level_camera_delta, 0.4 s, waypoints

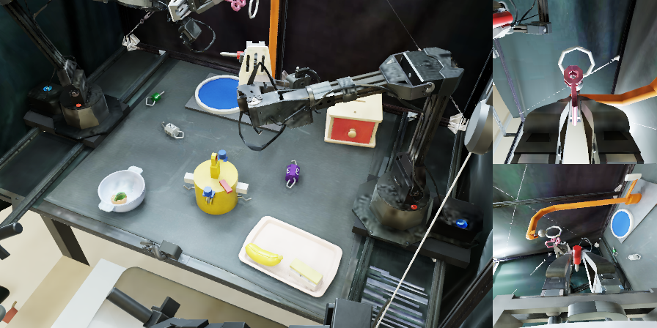R 7 568 847, -3 13 99, -7 99 -14, 16. L -55 500 994, 91 -19 -36, 37 1 93, 4. Camera 948, 0 74 68, 100 0 0

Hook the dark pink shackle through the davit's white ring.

R501494504502501499484 L510497499500500500496
